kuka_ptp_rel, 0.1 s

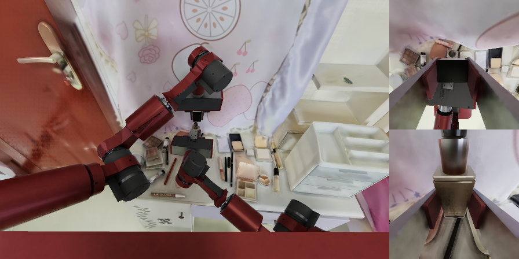R joints 131 -109 -138 -61 -43 67 66, 618 -7 69, 93 -12 -34, -13 -99 1, 33. L joints -137 -127 132 -62 1 109 -53, 600 -11 195, 26 0 -97, 0 -100 0, 33. Torso joints 548. Base. Head 0 50. Camera 95 0 708, 65 0 -76, 0 -100 0

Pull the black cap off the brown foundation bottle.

R: PTP_REL {A1 0.43, A2 -0.50, A3 0.07, A4 1.14, A5 -0.35, A6 0.15, A7 0.71}
R: GRIP(0.0)
L: GRIP(0.0)
